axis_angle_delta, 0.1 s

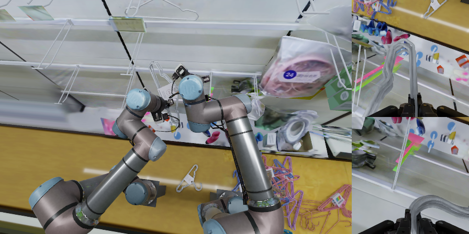R 552 -2 1200, 63 -4 -78, -24 94 -24, 9. L 446 142 1109, 37 -16 -91, -28 92 -28, 5. Camera 81 -13 1883, 37 12 -92, 12 -99 -8

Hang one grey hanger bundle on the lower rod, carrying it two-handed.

right position: 1.2 -1.2 6.7; rotation: -0.19 0.85 0.50 0.3; gripper: 0.0
left position: 1.3 -1.1 6.9; rotation: -0.15 -0.77 -0.62 0.2; gripper: 0.0
